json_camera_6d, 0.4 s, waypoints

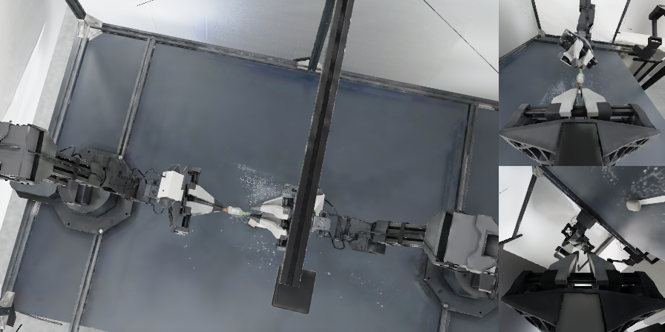R 13 108 1317, -97 -17 17, -8 89 44, 17. L -74 95 1329, 94 24 24, -17 94 -30, 4. Camera 1444, 0 -20 -98
{"right": {"position": [0.013, 0.108, 1.317], "rotation": [0.230, -0.419, 0.879, -0.076, 0.892, 0.445], "gripper": 0.017}, "left": {"position": [-0.074, 0.095, 1.329], "rotation": [0.298, -0.239, -0.924, -0.168, 0.940, -0.297], "gripper": 0.004}}

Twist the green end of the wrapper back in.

{"right": {"position": [0.013, 0.108, 1.319], "rotation": [0.237, -0.419, 0.876, -0.070, 0.893, 0.445], "gripper": 0.000}, "left": {"position": [-0.071, 0.093, 1.327], "rotation": [0.292, -0.246, -0.924, -0.163, 0.939, -0.301], "gripper": 0.000}}
